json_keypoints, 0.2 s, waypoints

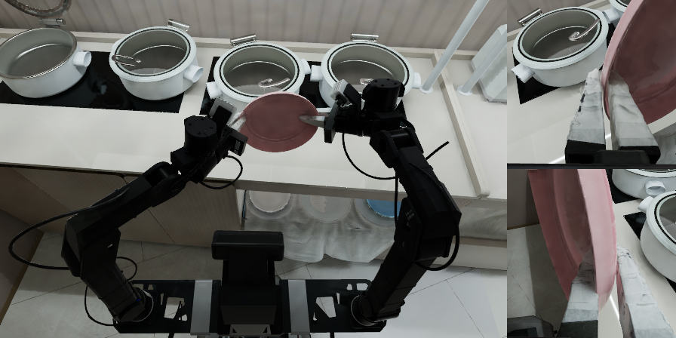R 386 -129 319, 39 89 -24, 91 -40 1, 16. L 368 24 331, 87 -43 -22, -47 -87 -15, 6. Camera -100 -18 864, 52 2 -85, 1 -100 -1
{"right": {"points": [338.9, -235.8, 347.6, 369.8, -122.1, 318.9, 402.5, -136.5, 319.2]}, "left": {"points": [263.0, 76.0, 358.2, 361.8, 13.1, 329.4, 373.8, 35.4, 333.2]}}

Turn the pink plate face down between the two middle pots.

{"right": {"points": [341.5, -242.0, 351.9, 382.7, -130.4, 333.6, 400.8, -138.3, 336.6]}, "left": {"points": [264.2, 69.6, 357.3, 367.3, 8.8, 344.3, 376.2, 26.0, 349.2]}}
